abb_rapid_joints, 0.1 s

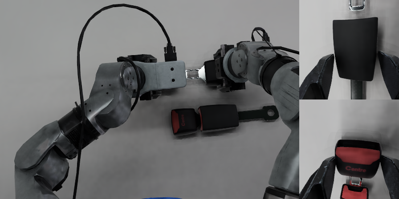R joints -99 -41 143 20 -112 1 -24, 323 -153 26, 15 18 -97, -99 2 -15, 52. L joints -58 22 -55 9 9 49 -54, 323 -24 36, 21 -41 -89, -97 1 -24, 51. Camera 88 10 964, 20 -2 -98, -10 -100 0
T_ROB_R: MoveAbsJ [-98.8,-41.4,142.7,20.0,-112.3,1.1,-23.9], vmax, fine, tool0;
T_ROB_R: g_MoveTo 51.8;
T_ROB_L: MoveAbsJ [-57.6,22.2,-54.9,9.0,8.9,49.0,-54.3], vmax, fine, tool0;
T_ROB_L: g_MoveTo 51.3;

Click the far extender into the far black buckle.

T_ROB_R: g_MoveTo 34.5;
T_ROB_L: MoveAbsJ [-57.1,22.0,-55.4,9.0,9.7,48.8,-54.2], vmax, fine, tool0;
T_ROB_L: g_MoveTo 33.8;
